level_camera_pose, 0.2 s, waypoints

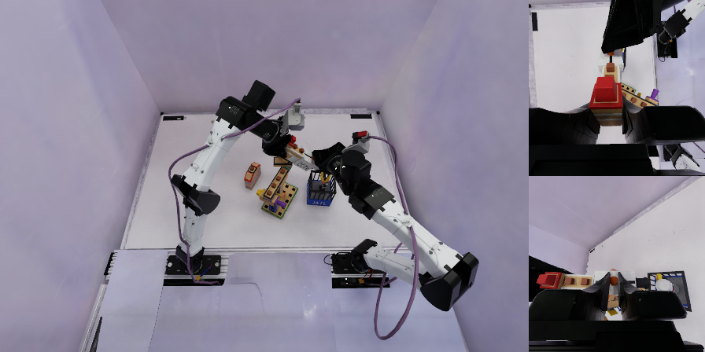R 168 664 481, -22 23 95, 73 68 0, 16. L 56 640 475, 76 65 -4, -4 -1 -100, 31. Camera 953, -2 86 51, 100 2 0
R542666370478523595573568500016 L514660369576565496496499400031

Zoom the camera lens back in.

R537658370475519595569573503013 L513667368570572493497493400000
